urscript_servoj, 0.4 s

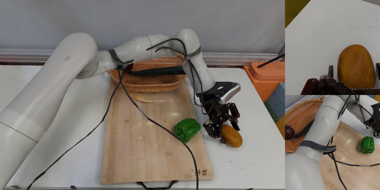R joints -162 -93 342 -46 152 68 91, 543 -368 29, -25 -65 -72, -84 51 -17, 74. Camera 97 -188 629, 63 24 -74, 36 -93 1
servoj([-2.8359, -1.6270, 5.9774, -0.7948, 2.6610, 1.1809, 1.5949])
rq_move(50)

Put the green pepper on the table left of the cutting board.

servoj([-2.8214, -1.6162, 5.9798, -0.8059, 2.6645, 1.1883, 1.6018])
rq_move(40)
